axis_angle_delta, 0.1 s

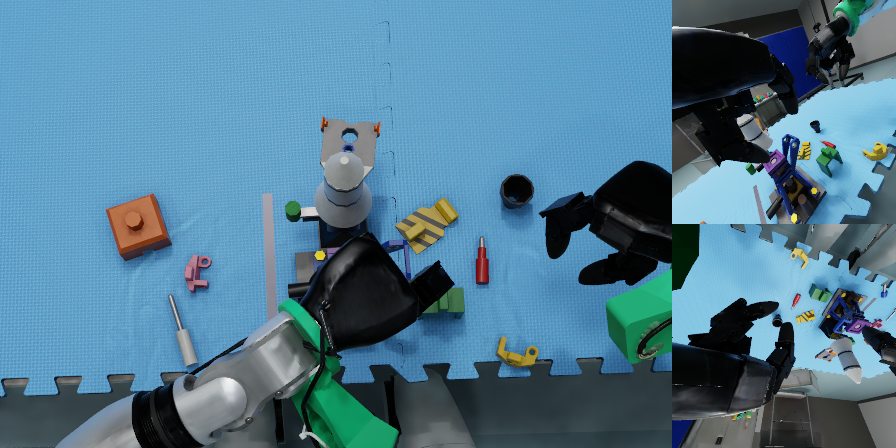R 285 -209 188, -14 34 -93, 67 72 16, 25, tips -3 66 134, -3 98 132, -43 38 56. L 261 -32 185, 39 -14 -91, -22 94 -25, 67, tips 6 -47 136, 3 -121 138, -37 -38 67. Camera 79 29 1040, 29 -2 -96, -7 -100 0

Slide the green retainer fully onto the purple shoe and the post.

right rotation: -0.28 0.92 -0.28 0.1; gripper: 3.2; thumb: 0.0 0.0 0.0; index: 0.0 -0.1 0.0
left position: 0.2 -1.9 -3.3; rotation: 0.61 -0.69 -0.39 11.7; gripper: 7.3; thumb: 0.0 -0.1 0.0; index: 0.0 0.1 0.0
